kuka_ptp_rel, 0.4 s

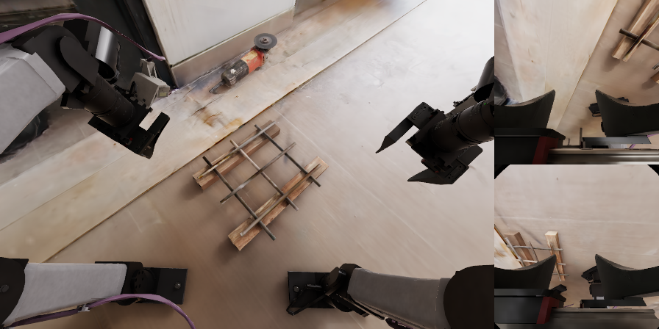R joints -28 90 84 -70 0 20, 269 -355 188, 22 -11 -97, -73 -68 -9, 86. L joints 1 92 84 -69 0 31, 304 253 175, 22 0 -98, -48 -87 -11, 87. Camera 68 -15 578, 43 0 -90, 3 -100 1

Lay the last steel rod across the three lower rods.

R: GRIP(87.0)
L: PTP_REL {A1 3.30, A2 -0.09, A3 0.25, A4 -0.55, A5 0.06, A6 2.16}
L: GRIP(86.8)
